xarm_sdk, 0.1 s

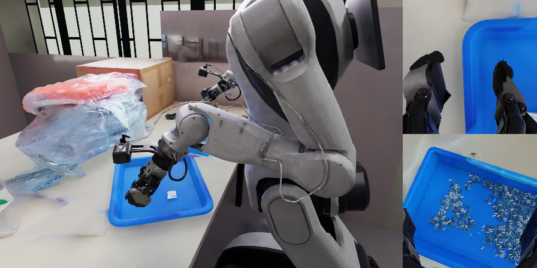R 348 -353 195, 77 21 -60, 25 -97 -2, 120. L 310 271 112, 55 33 -77, 51 -86 0, 51. Camera -54 767 534, 31 -87 -39, -94 -34 0
right.set_servo_cartesian([347.9, -352.6, 194.9, -178.4, -52.8, 13.4])
right.set_gripper_position(850)
left.set_servo_cartesian([309.6, 271.0, 111.7, 179.7, -40.0, 31.1])
left.set_gripper_position(359)

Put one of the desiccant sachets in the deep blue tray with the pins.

left.set_servo_cartesian([339.6, 313.3, 106.6, 181.6, -43.2, 29.3])
left.set_gripper_position(361)
